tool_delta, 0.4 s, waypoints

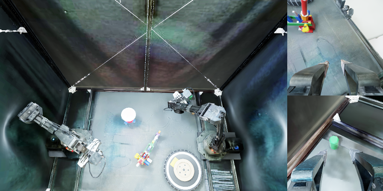R 360 1165 545, 72 51 47, 53 1 -85, 41. L -223 1016 96, 46 84 -27, -53 1 -85, 22. Camera 1238, 2 90 44, 100 -2 0

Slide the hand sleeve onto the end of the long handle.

R496492525494500501501 L500500500500500500501
